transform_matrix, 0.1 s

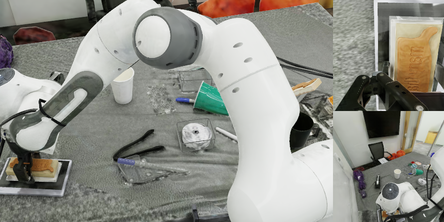R 439 504 24, -1 1 -100, -96 28 1, 65. Camera -289 294 924, 69 -17 -71, -24 -97 0
matrix: -0.277 -0.961 -0.011 0.439 -0.961 0.277 0.006 0.504 -0.003 0.012 -1.000 0.024; gripper: 0.065

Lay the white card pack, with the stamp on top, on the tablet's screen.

matrix: -0.282 -0.960 -0.008 0.439 -0.960 0.282 -0.001 0.508 0.003 0.008 -1.000 0.016; gripper: 0.025
